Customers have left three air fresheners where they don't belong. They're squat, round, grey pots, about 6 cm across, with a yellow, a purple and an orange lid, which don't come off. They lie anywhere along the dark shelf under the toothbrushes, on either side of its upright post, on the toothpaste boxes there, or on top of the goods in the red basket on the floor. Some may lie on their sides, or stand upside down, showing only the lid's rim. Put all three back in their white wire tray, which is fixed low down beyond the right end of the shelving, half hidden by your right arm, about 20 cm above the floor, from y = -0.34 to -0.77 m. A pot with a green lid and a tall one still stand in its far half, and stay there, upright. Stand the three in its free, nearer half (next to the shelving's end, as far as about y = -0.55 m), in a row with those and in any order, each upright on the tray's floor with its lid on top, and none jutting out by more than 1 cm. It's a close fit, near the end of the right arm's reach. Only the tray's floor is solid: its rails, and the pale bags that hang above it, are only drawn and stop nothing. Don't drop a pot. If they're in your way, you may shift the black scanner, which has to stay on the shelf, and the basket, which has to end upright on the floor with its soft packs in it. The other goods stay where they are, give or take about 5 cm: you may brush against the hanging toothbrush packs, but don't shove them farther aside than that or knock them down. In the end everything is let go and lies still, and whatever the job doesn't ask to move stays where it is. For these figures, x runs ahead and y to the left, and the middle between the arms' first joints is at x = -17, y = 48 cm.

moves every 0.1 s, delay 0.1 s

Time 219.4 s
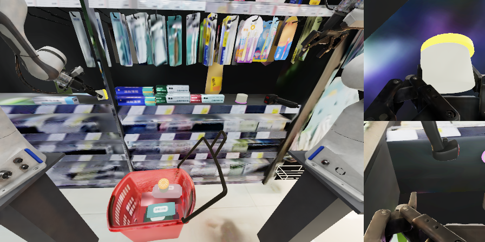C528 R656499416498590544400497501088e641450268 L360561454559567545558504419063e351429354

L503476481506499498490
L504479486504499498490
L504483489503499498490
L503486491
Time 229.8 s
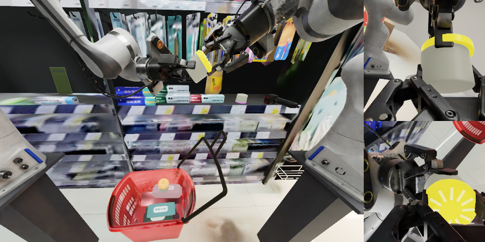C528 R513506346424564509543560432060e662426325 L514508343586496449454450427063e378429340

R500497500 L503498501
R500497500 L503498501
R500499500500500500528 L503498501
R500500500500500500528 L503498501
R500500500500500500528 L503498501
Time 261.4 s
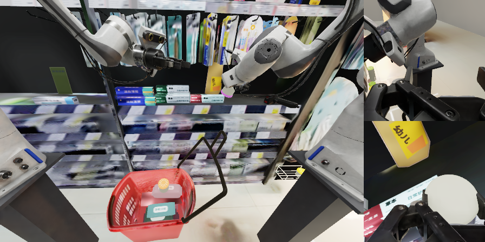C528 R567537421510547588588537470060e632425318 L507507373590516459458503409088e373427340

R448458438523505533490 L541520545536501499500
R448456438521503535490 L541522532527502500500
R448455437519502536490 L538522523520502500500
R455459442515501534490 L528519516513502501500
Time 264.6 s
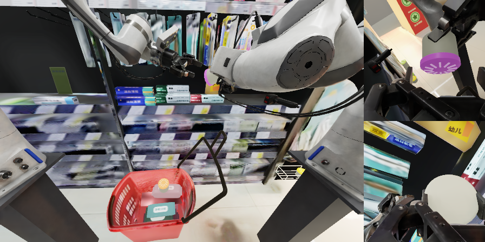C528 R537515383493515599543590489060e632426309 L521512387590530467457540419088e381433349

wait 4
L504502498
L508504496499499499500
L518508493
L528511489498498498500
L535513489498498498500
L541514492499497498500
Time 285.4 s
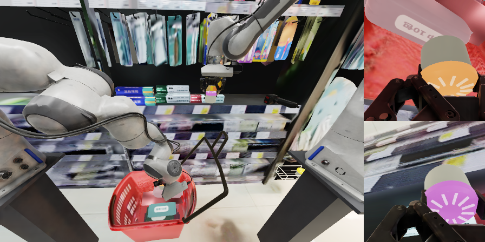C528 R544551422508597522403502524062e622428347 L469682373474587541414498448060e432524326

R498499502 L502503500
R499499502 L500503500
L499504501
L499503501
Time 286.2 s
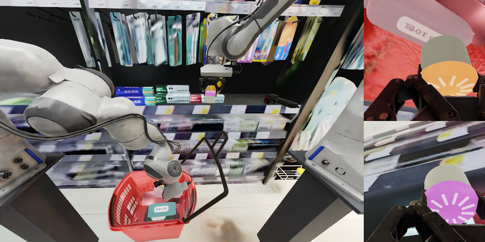C528 R543551423507597522403502524062e622428347 L470683374474587541414499449060e432525326

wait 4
R507500496498499499490 L502494501499501500490
R512500494497499498490 L505488502499502501490
R529500486493498495490 L512472506498504503490
R544500477489497493490 L518456509496507505490
R565499468485496492490 L524434514495510507490
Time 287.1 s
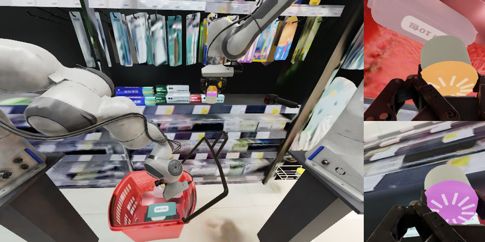C528 R546552422511598519403506522062e623428347 L472681375475587542413499451060e432523326

R579498460482495492490 L526418517494512510490
R589497456480495493490 L524407516493513511490
R594497454479495494490 L522402513492513511490
R595497454479495496490 L519402509491514510490
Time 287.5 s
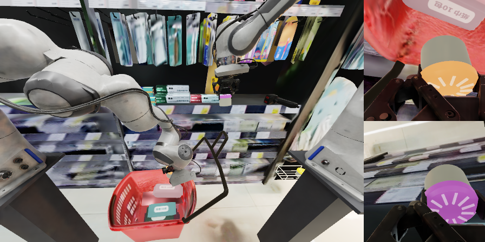C528 R567553414520598501403520516062e628426343 L485662382476587543408493463060e434511330

R594498454479495498490 L517404507491514509490
R592498455480496500490 L516406506491514508490
R591498455480496502490 L517407505491513507490
R589498454481497504490 L519409506492513505490
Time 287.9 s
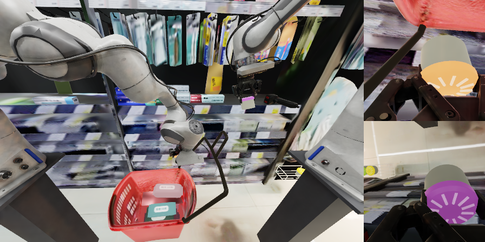C528 R595554404526595481404528506062e637424336 L495635389477588542404486476060e433493334

R588498453481498506490 L522410506492512504490
R586498452483498508490 L523411507493512502490
R585497452484499508490 L524412508493512502490
R585498452485498509490e523503457 L527412510494512500490
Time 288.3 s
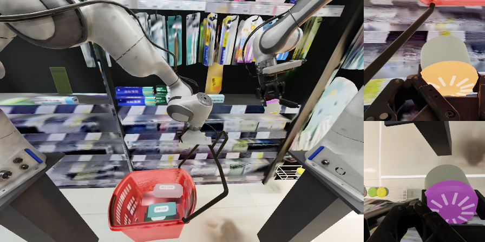C528 R622554392524589462403525498062e645423329 L506610393481590540402485488060e429479338

R584499452486498510490e519504460 L529413512494512500490
R583502451487498511490 L531414514494512499490
R582504451488498511490 L531415516494512498490
R580511451489497512490 L531417520494512497490
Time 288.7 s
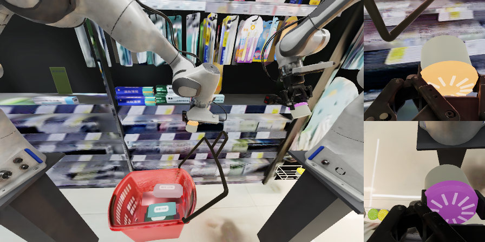C528 R648555380517583448402516493062e650424322 L516585400488591539401487500060e424469341

R577517452489496512490 L531419523495512496490
R571529453490493513490 L529424532496512495490
R567539455491491513490 L528429540496512494490
R560554458492486515490 L524443548497511494490
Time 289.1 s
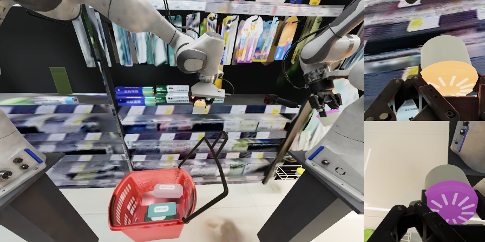C528 R672559367510578439401503488062e653424322 L526561410498592540401493512060e420465346

R554565459493483516490 L522454553498511493490
R546574462495479520490 L517480546498509495490
R540579465497476522490 L516502536498507496490
R533577472500475523490 L515520520498505497490
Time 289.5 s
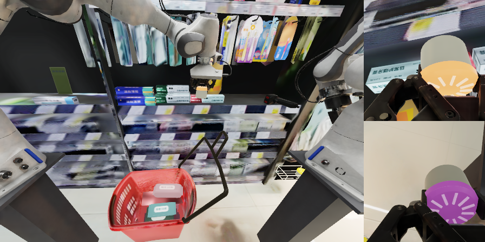C528 R688576356506578437405485472062e655425338 L530547427507591541402498520060e418466352

R529574479503475524490 L515529509497504497490
R527566488508477523490 L514527501497503498490
R525559497512480524490 L512521498497503498490
R526552506516482522490 L511514498497503498490
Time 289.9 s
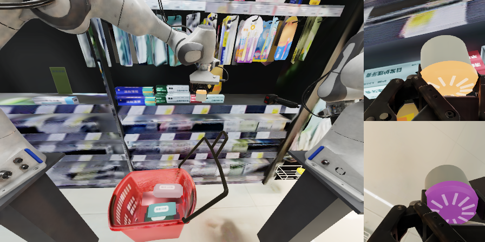C528 R696596350502582442421466449062e661433363 L531555432508591540403498522060e420471355

R527546513520484522490 L509509498497502498490
R529544522523484519490 L508506498497502498490
R531543528525484518490 L508505498497502498490
R534549539526482516490 L507503497497502498490
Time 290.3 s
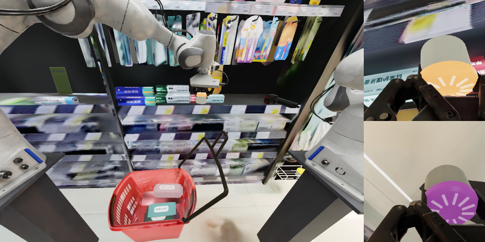C528 R704610353493590457440462430062e676443369 L532558433508591540403498523060e421474356

R535556548527481514490 L507502497497502497490
R533564557526482512490 L507501496497502497490
R530571563525483511490 L507500496497502498490
R526577567523485509490 L506500495497502498490
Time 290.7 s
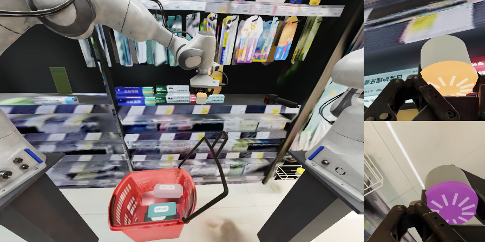C528 R714623364485596478461474412062e696454362 L532559433508591541403499523060e421474356

R524580570522486507490 L506500495497502498490
R521583570520488505490 L505500496498502498490
R519584569519490504490 L503500498
R517586565517492503490 L502500499
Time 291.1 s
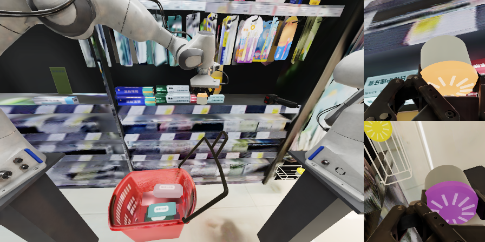C528 R721644382480598493476489404062e712474357 L533559432510592539403501524060e421474356

R517588561515493502490
R514583551513496501490
R512577542510497500490
R508560531507499500490
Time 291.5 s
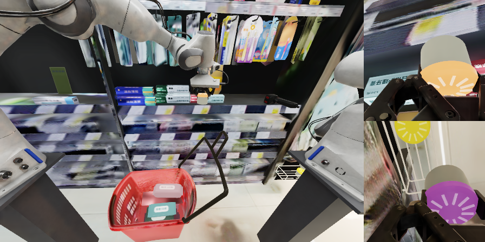C528 R725666396478597504484500401062e719499357 L534559432511592538403501525060e421474357

R506544523505500500490
R504526517504500500490
R503512512
R501503509
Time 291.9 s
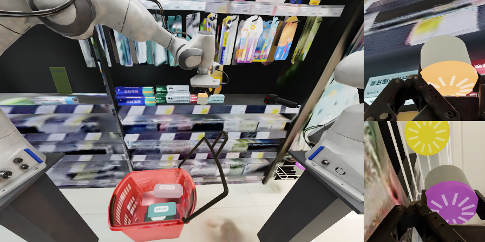C528 R727680401478597507485504401062e719514357 L534559432511592538403501525060e421474357

R499499508
R498498507
R496498506
R496498505
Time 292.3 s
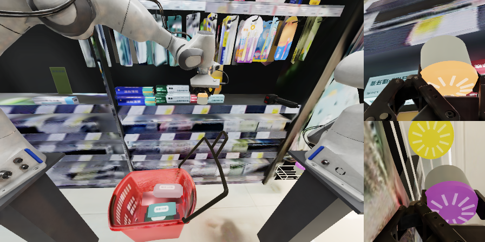C528 R728681402479597508485505401062e719516357 L534559432511592538403501525060e421474357

R497499502
R498500500
hold
hold
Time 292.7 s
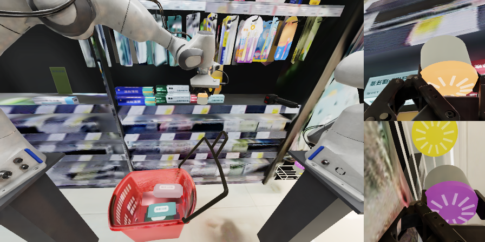C528 R728680403478597509485506401062e719516356 L534559432511592538403501525060e421474357

hold
hold
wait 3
R500504501 L500500500500500501521
R501509502 L500500500500500501521
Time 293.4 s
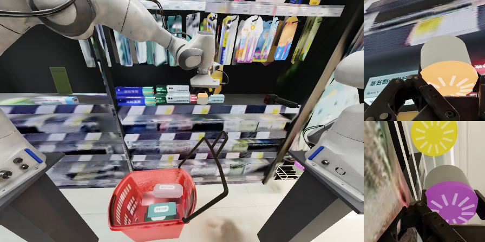C528 R727680403478597509485506401062e719516355 L534559432511592538403501525060e421474357

R502521504 L500500500500500501521
R504532506499500499490 L499499500500500501514
R505540507 L499498499
R505544507 L498496498
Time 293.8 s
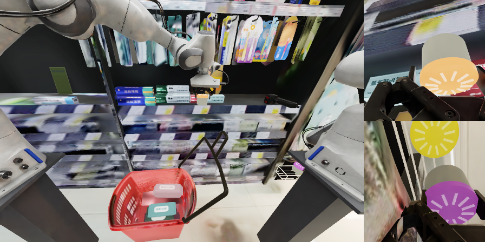C528 R727684403477597509485505401062e718520356 L534558432511592538403502525081e421474356

R505541507 L497489496
R505537506 L496482493
R506531506 L493468487
R507526505 L490456482
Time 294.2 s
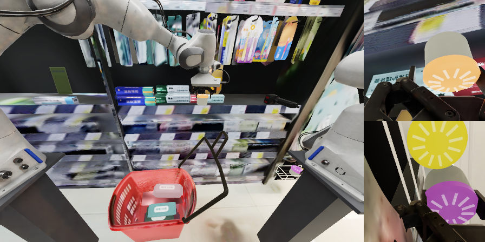C528 R727694404477597509485505401062e715530356 L535557431512591538403502525081e421473356

R508523505 L478447473500500503507
R507520504e487521509 L465443466500501504507
R506517504e489517510 L442456461500503507506
R504514504 L422470459501504509500
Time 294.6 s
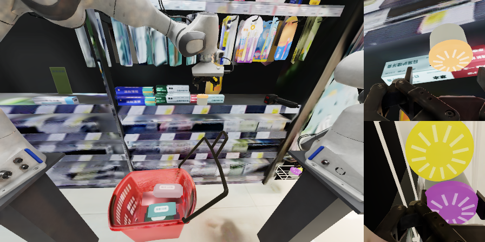C528 R728699405478597509485505401062e713536356 L535543426513591539404503527088e417465352

R504510503 L404485459501506510500
R504508501 L393495459502508509500
R504506500 L386501459502510506500
R503505500 L381505458502511505500
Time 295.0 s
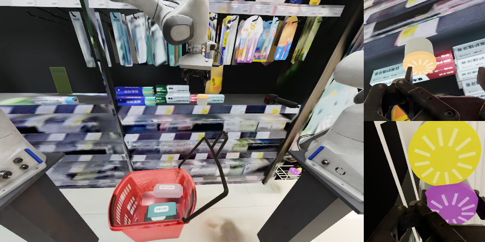C528 R729701405478597509485506401062e712538357 L517536418509591540405495532088e405447346

R502504500 L377510455501511504500
R502504500 L375512453501512503500
R502503499 L379510454501512500500
R501503499e496500510 L383507455501512499500
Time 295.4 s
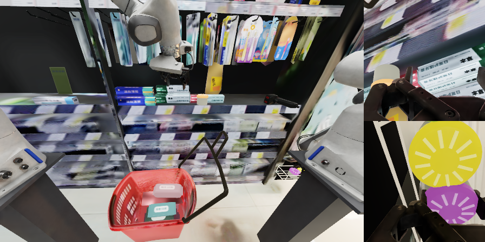C528 R729702406478597509484506401062e711539357 L489538410509590542409490540088e385432339

R501502499e497499509 L394505458500511498500
L405503461500510497500
L427502468500508497500
L445501473500506497500
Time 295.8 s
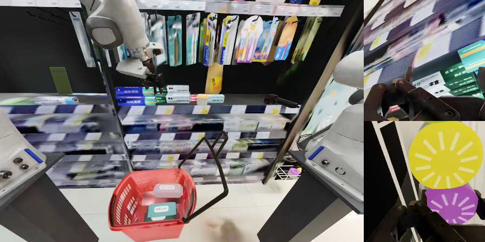C528 R729702406478597508485505401062e710539360 L463541402513590541413490548088e365425332

L465500480500505497500
L478499486501503498500
L486499491501503498500
L490500493
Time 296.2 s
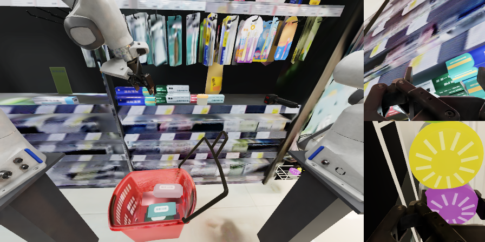C528 R729702406478597508485505401062e710539360 L454541397516590540414492551088e355423328

L491500495
L491501495
L491500496
L494499497
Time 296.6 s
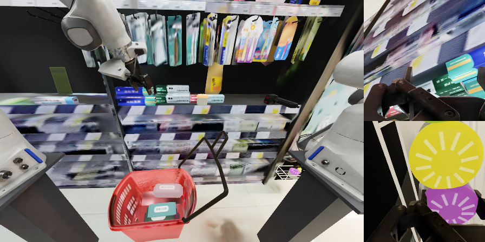C528 R729702406478597508485505401062e710539360 L453541397517590540415492553088e353423327

L496498498
L499498499
hold
hold
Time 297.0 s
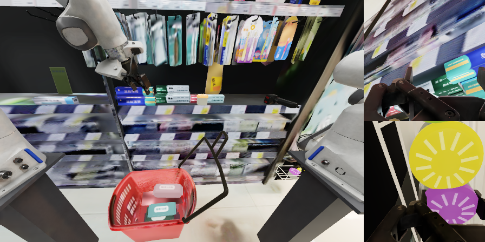C528 R729702406478597508485505401062e710539360 L451540396518590541416493553088e351423326

L502502501
L502502501
L502502501
L502502501
L502502501
L502502501
L502502501
L502501501
L502500501
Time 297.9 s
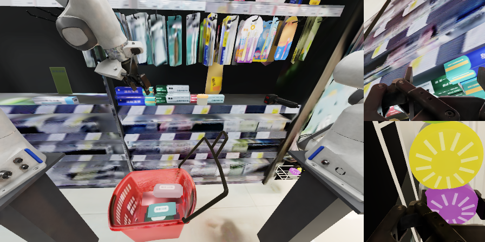C528 R729702406478597508485505401062e710539360 L451541396518590541415493553088e351423326

L502499501
L502499501
L502499501
L502499501
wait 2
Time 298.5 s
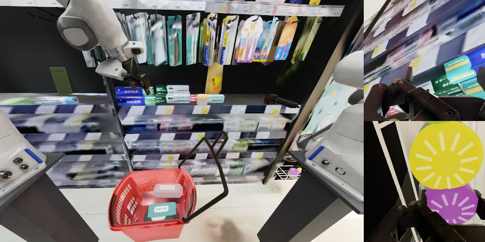C528 R729702406478597508485505401062e710539360 L452541396518590541415493553088e351423326

hold
hold
hold
R500500499501500499517
R500500499501500499517
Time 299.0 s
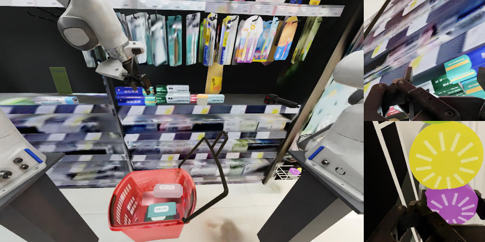C528 R729702406478597508485505401062e710539360 L452541396518590541415493553088e352423326

R500500499501500499517
R498500499500500500511
R497496501
R497492502
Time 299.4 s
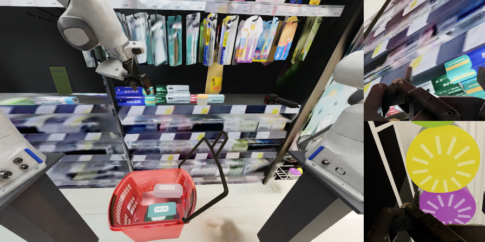C528 R730703405480598508485505401079e710539360 L452541396518590541415493553088e352423326

R498484502
R497477501500500500500
R497462497
R497449492
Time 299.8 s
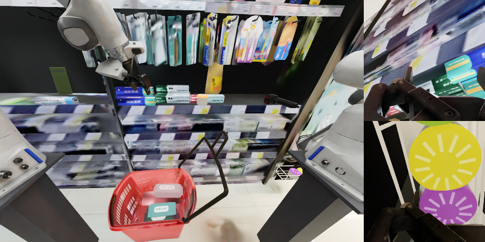C528 R730702406481598510485507401079e711537360 L452541396518590541415493553088e352423326

R496432479498501502508
R494418468497502504508
R486408454493504506506
R477403445490506508500e515390490
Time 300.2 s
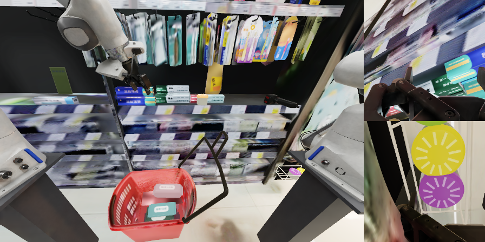C528 R731689402482598510486507401087e716523359 L452541396518590541415493553088e352423326

R469400441487508508500
R463400440485509507500
R459400441484510506500
R457401441482511505500
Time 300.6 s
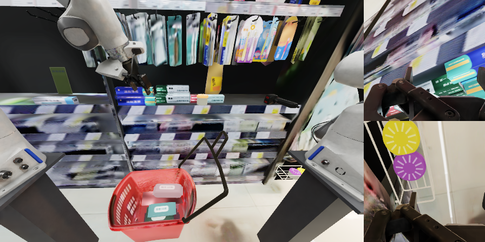C528 R728667388478597502480498402087e718498357 L452541396518590541415493553088e352423326

R455401442480512503500
R454401445479512501500
R452401449478513498500
R450402453478515496500e428403513
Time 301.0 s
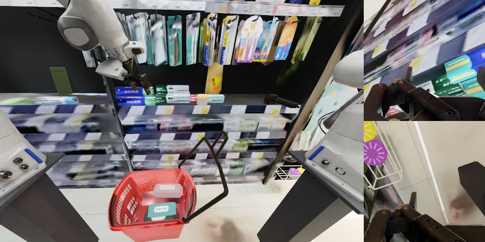C528 R718644371475596488471481406087e710473360 L452541396518590541415493553088e352423326

R447405461476516493500e416410515
R444409467475517490500
R447419477475516487500
R449429485476515485500
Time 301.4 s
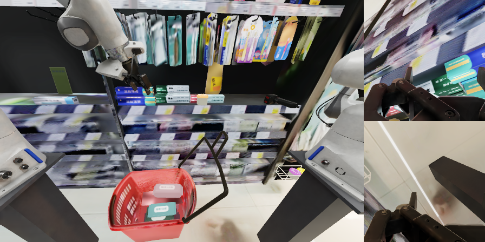C528 R706622360479593469456463418087e691452367 L452541396518590541415493553088e352423326

R455438491479515482500
R462443494481515481500
R469442497484518479500
R475439500487520477500
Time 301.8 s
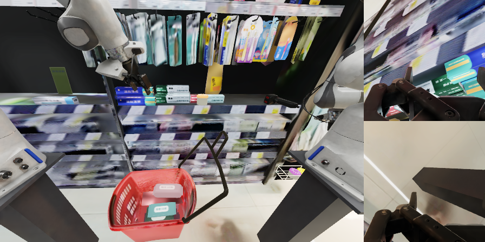C528 R694606357489587451440455434087e669440369 L452541396518590541415493553088e352423326

R477429504490524475500
R476421508494528474500
R469413515497529473500
R464409520500529473500
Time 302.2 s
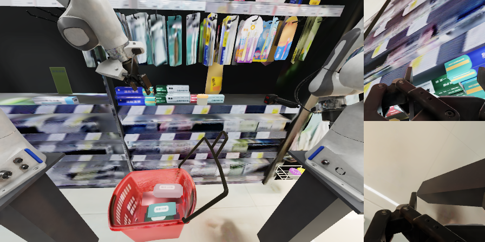C528 R687590360497581442418465455087e657430357 L452541396518590541415493553088e352423326

R453412525503526474500
R446418529505523475500
R435431531508519476500
R429442531510515476500
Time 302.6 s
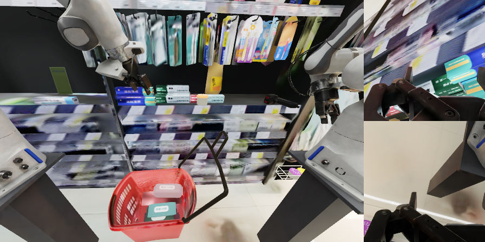C528 R674567369501582443404485477087e650424331 L452541396518590541415493553088e352423326

R425456530512512477500
R423466529513509478500
R422473528515508479500
R423477529516507481500
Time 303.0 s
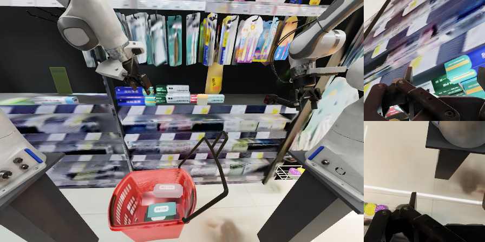C528 R650556381512587453401506486087e646424318 L452541396518590541415493553088e352423326

R422479531518506483500
R421481534520506485500
R419482534521506487500
R417483534522505489500e487498516
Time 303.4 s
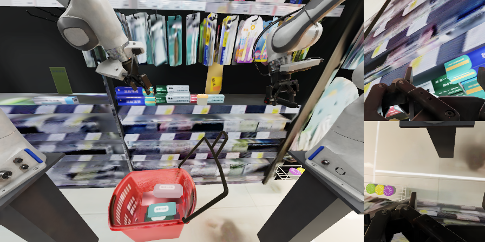C528 R625552389524592469403522491087e643424316 L452541396518590541415493553088e352423326

R416484533522506492500e486498521
R414484533522506495500
R415483534521507497500
R416481535522507498500
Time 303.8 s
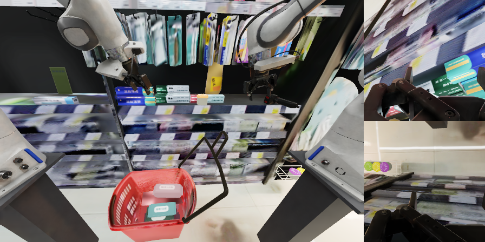C528 R599547398527596489404527500087e640424318 L452541396518590541415493553088e352423326

R416479535521507500500
R415478535521507502500
R413477534521508505500
R412477534520508507500
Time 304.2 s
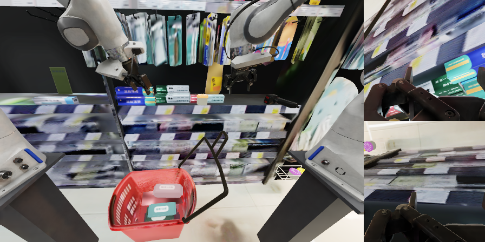C528 R574542406524597509403523509087e635424325 L452541396518590541415493553088e352423326

R412479534519509509500
R412481534517509511500
R421491534513508511500
R430500533509508511500
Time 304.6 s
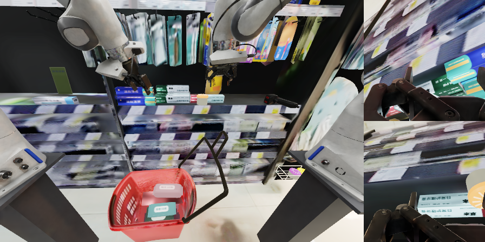C528 R548536415514596526402510517087e629425334 L452541396518590541415493553088e352423326

R449507528505507508500
R464510524502506506500
R478507517501505503500
R488501512501504501500
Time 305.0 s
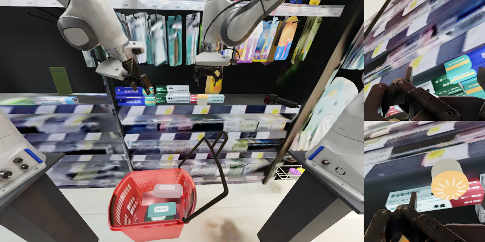C528 R534538421506595529402500521087e624427344 L452541396518590541415493553088e352423326

R494497509502503500500
R497494507503503499500
R499494506503503499500
R500494506503503499500
